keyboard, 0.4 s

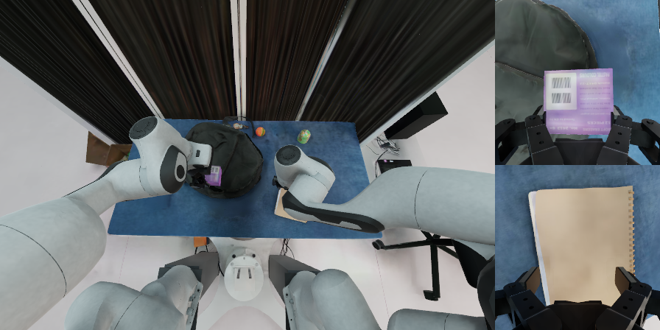R 198 789 191, 23 97 -8, 91 -25 -34, 85. L -141 668 219, 26 97 -2, -7 0 -100, 58. Camera 848, 1 93 36, 100 -1 0

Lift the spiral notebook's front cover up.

L> x40
